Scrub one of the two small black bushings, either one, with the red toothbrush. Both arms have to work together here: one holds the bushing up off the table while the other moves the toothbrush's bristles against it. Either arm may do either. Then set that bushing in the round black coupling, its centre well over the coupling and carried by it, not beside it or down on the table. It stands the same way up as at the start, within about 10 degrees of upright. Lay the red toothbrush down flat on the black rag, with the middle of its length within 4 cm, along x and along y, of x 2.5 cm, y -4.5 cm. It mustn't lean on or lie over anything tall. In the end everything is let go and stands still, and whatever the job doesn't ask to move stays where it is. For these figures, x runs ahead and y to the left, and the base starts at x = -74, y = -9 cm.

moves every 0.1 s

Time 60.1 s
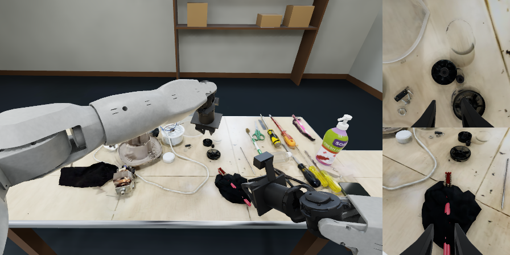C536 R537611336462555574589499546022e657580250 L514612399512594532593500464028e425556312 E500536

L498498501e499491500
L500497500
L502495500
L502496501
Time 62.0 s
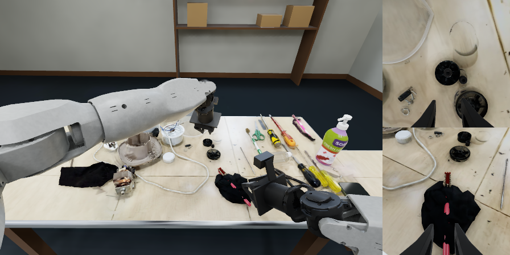C536 R537611336462555574589499546022e657580250 L514612399512594532594500465028e425555312 E500536

done
